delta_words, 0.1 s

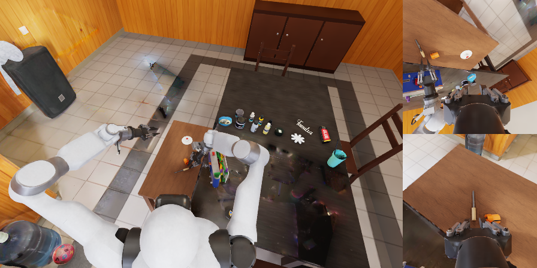R -55 1133 650, -47 88 -11, -34 -6 94, 24. L -237 890 744, 63 55 55, -44 -33 83, 28. Camera 1162, 2 77 63, 100 -2 0

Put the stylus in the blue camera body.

R left 3 down 4 near 1 tipaway 0 close 1 L right 0 tipaway 0 open 1
